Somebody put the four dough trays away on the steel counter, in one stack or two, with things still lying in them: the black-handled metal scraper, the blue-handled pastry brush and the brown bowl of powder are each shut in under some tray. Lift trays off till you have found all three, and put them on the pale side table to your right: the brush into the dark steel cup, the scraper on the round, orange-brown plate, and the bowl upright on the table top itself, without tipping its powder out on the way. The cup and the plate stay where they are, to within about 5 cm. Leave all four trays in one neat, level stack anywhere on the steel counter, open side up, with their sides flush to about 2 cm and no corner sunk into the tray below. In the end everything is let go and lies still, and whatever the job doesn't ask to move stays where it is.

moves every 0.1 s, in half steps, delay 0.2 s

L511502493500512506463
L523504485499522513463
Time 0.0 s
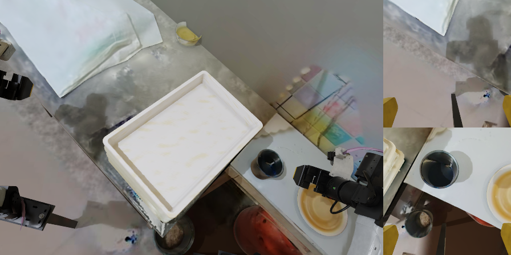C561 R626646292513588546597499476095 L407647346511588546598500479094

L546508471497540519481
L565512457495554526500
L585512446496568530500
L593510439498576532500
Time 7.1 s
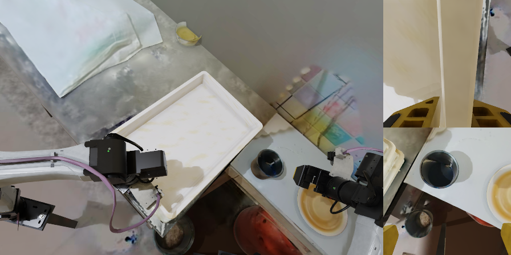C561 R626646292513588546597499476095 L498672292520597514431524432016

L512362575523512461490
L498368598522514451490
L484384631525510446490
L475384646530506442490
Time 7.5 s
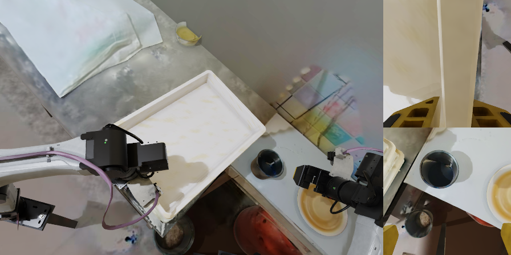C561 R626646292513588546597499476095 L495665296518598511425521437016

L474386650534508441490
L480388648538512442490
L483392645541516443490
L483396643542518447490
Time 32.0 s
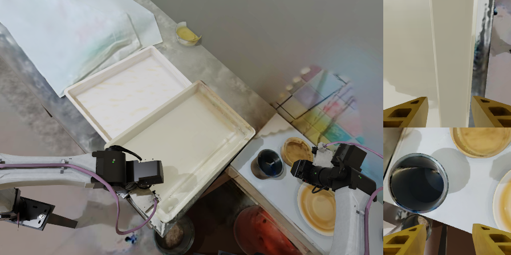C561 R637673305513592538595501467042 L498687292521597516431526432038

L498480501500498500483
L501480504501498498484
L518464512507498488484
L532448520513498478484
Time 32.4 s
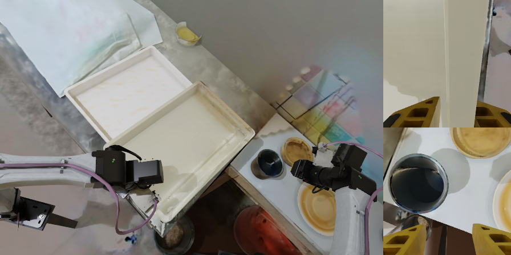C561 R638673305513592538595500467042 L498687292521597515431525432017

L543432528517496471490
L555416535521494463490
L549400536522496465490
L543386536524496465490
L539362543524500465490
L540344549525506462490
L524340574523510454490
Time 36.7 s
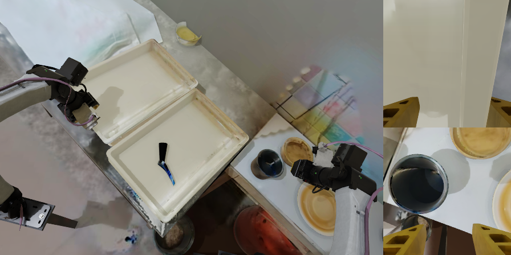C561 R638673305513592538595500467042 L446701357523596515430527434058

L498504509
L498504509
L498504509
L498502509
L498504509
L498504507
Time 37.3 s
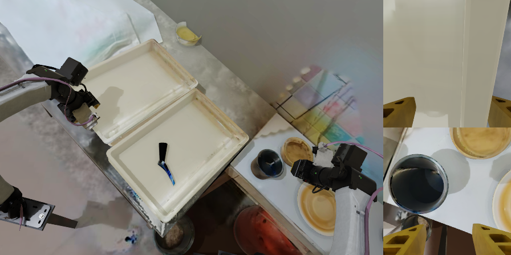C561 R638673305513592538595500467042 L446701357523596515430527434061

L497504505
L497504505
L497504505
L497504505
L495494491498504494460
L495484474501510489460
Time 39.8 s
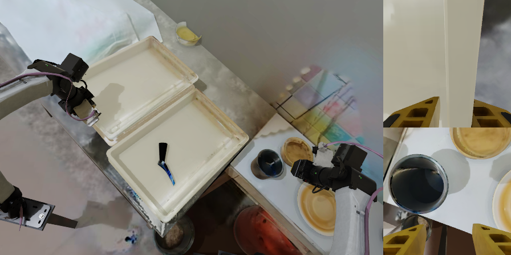C561 R638673305513592538595500467042 L447700359524596513432526431017

L545448560538508473490
L537458546530506480490
L528468534522506484490
L518478522518504489490
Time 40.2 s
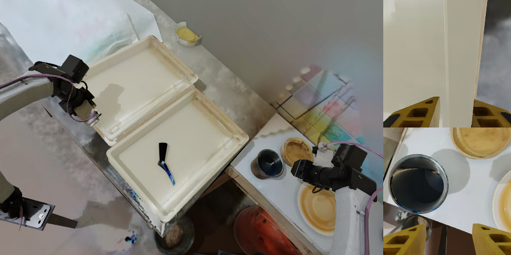C561 R638673305513592538595500467042 L447701360524596514432527432017

L509486510511504493490
L502494499506504498540
L493502489501504502540
L492502488501504502536
L492502486499502502507
L492500488
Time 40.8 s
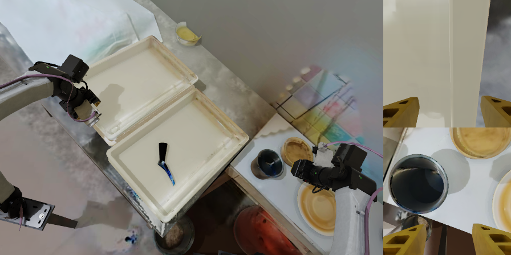C561 R638673305513592538595500467042 L447701360524596515431527433058

L493498489
L493498489
L493498489
L495496491
L496496493
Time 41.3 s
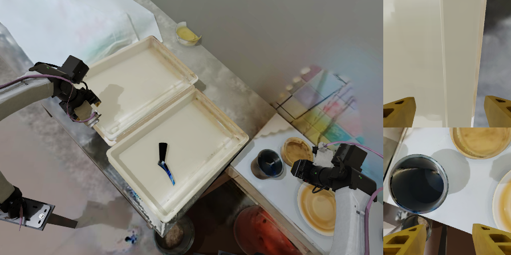C561 R638673305513592538595500467042 L447702359524596514431527432061

L496496493
L496496493
L494496493
L496494493
L496494493
L496494493
L496494493
L497494495
L497494495
L498498499
hold
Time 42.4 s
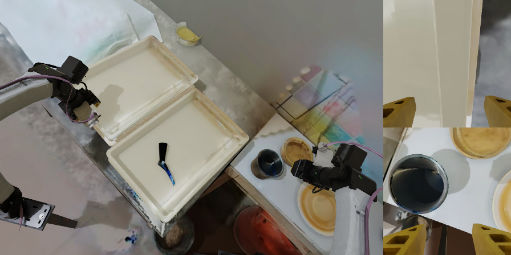C561 R638673305513592538595500467042 L447701359524596515431527433061

L498502499
L497502497
L497502497
hold
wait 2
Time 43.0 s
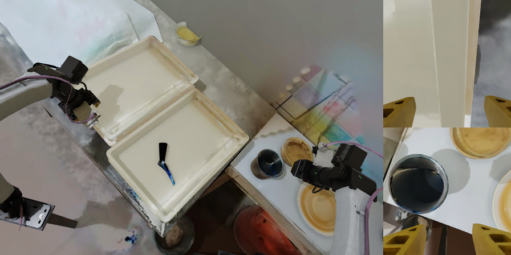C561 R638673305513592538595500467042 L446701359524596514431527433061

R485506504500498500517 L492478486496502501500
R471510508500496500517 L488458470493502498500
R440514516500492500509 L481428462493504498500
R414518519499488498500 L479406462495504497500
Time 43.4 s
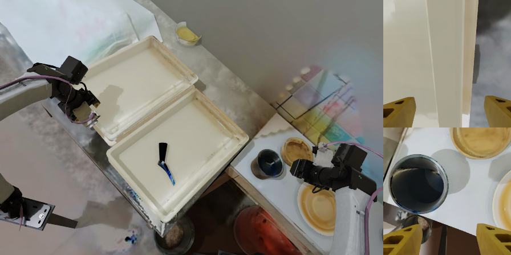C561 R637672306513591539595501468058 L445700357523596513430526433061

R388516524501482496500 L484394465495502497500
R377512527504478491500 L486398462495500497500
R367510522506476492500 L494422439492496500500
R361510515507474494500 L498442418490494503500
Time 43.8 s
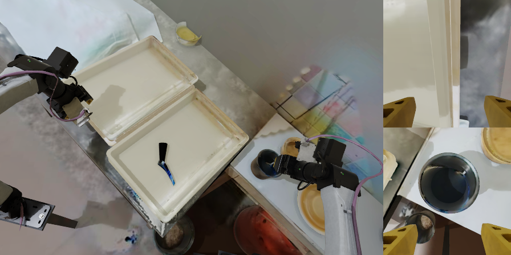C561 R618673311508591542598500482058 L442684353523596515430527434061

R360512503505476497500 L506456415492494502500
R358512497505476497500 L510464423497496503500
R356514487503476497500 L506480445497496503500
R356514481504476499500 L505490464497496503500
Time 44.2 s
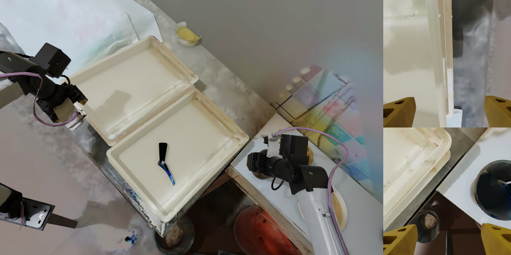C561 R592673313500589546600498503058 L443674342524596516430529434061

R354520480504474499500 L504500484497496503500
R352526482501474498500 L505506497496496501500
R352524480501470498500 L504508501496496501500
R347520479500468500500 L502508501496496501500
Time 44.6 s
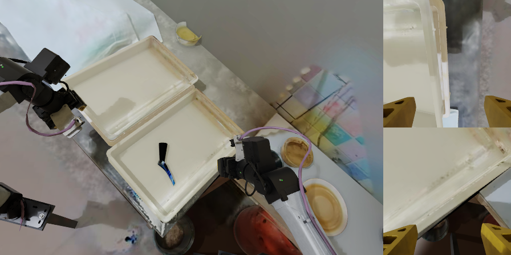C561 R565673309489587548597499524058 L443672338524596516430528435061

R347506477505466503500 L502508501496496501500
R343494478508464506500 L502508501496496501500
R368516486507470504500 L502508501
R395542495504476501500 L502508501
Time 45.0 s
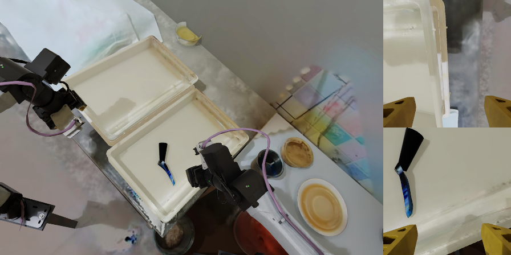C561 R538675303477587544589500546058 L443672338524596516430528435061

R445560503499488496500 L502508501
R476564504496496493500 L502508501
R496546501495498495500 L502506501
R501530496495496497500 L502504499
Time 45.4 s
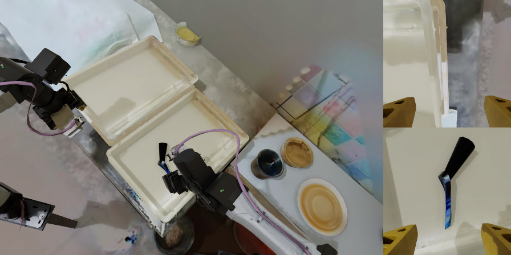C561 R525679302472586542584501554058 L443672338523596516431528433061

R501522496495496497500
R500520494495496497500
R501520496
R503520495
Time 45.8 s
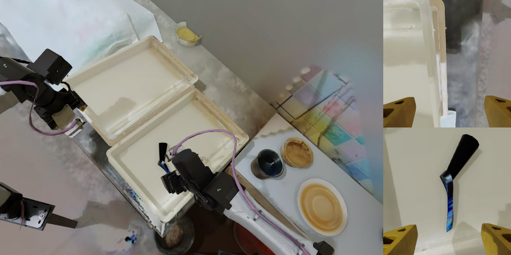C561 R525681301471586541583501555058 L444673338523596515431527433061

R503520497
R503520497
R503520497
R503520497
R503520497
R503520497
R503518497
R502514499
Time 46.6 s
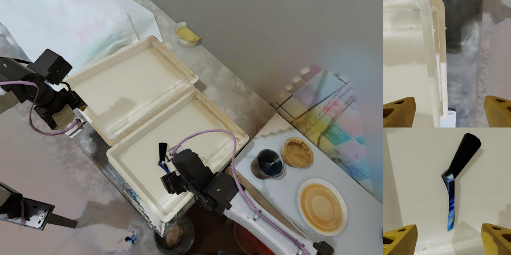C561 R525681301471587540583501556058 L444673338523596515431527433061

R500510500
R500506500
R500504500
R500504500
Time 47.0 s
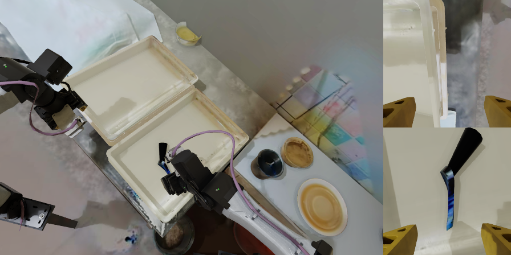C561 R525683300472588539583501556058 L444673338523596515431527433061

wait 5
R491514513505500503500
R482524524508498506500
R478552533508498506500
R475572538505498505500
R482574534503498503500
R487566528502500501500
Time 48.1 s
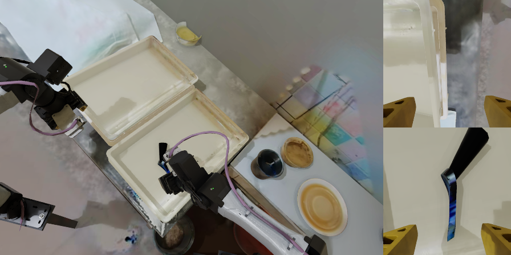C561 R523691303471587540582501557058 L444673338523596515431527433061

R489540522
R492522517503502503500
R495510514503502503480
R499506511501504502480
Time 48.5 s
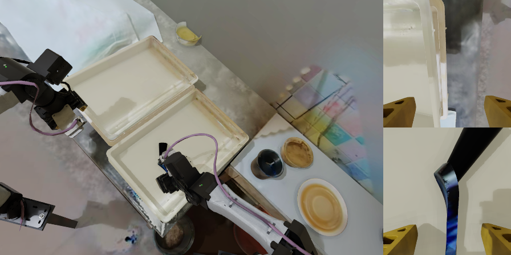C561 R522702305472588539582500557058 L444673338523596515431527433061

R502504506500504500489
R502502506
R501500504
R502498506
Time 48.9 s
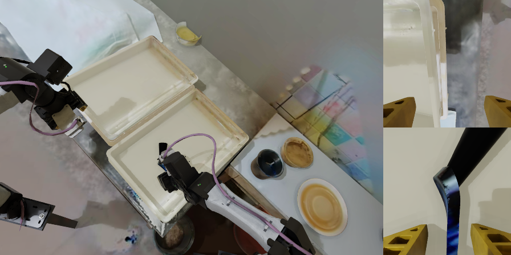C561 R522703306472588539582500557039 L444673338523596515431527433061

R502498506
R502498506
R502498506
R501496504
R502496506
R502496506
R501496504
R501496504
R501496504
R507494511504506499462
R512492515508508498462
R512492515508508498483
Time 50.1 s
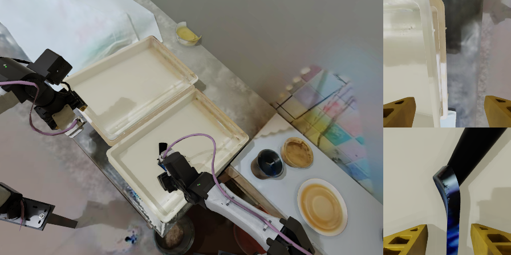C561 R522703306472588539582500557019 L444673338523596515431527433061

R510492514506506498483
R510494508504504499483
R510496506501504498490
R514466496
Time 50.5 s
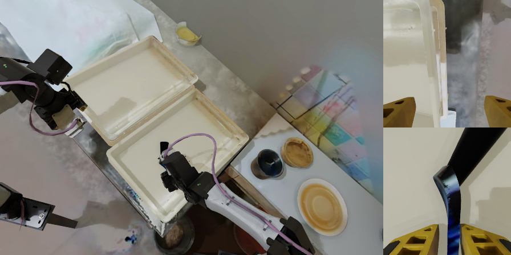C561 R523703307474588541583499556018 L444673338523596515431527433061

R518436489499504496490
R522402482496508499490
R521368478495514503490
R538354481487532522490
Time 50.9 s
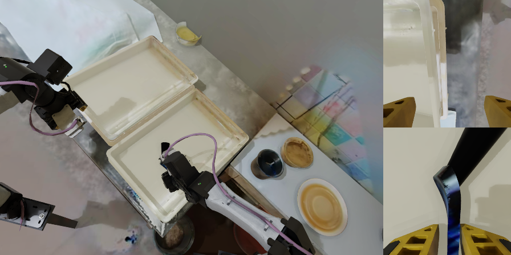C561 R524701306477589538583498555018 L444673338523596515431527433061

R561360481476548535490
R596388488466566542490
R612404494461576548490
R615418498460580550490
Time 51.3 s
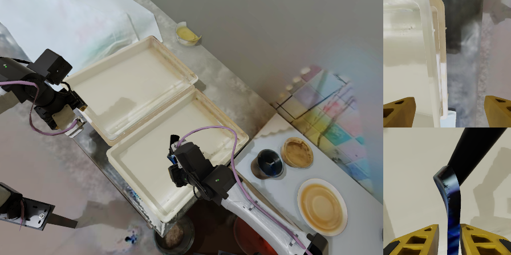C561 R531681307472588538592514537018 L444673338523596515431527433061

R611420497461580554490
R607422498463580556490
R603424499468578556490
R602430501470578558490
